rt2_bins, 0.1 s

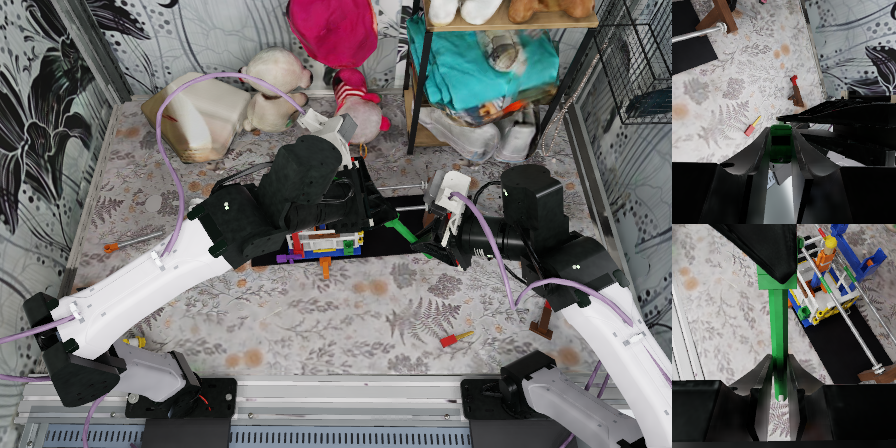R 191 -113 281, 35 84 -42, 93 -37 5, 12. L 214 -60 335, 52 -70 -49, -31 -69 66, 16. Camera -157 -10 963, 49 3 -87, 1 -100 -3

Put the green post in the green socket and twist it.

0 128 128 128 128 128 128 182 128 128 128 128 128 128 255
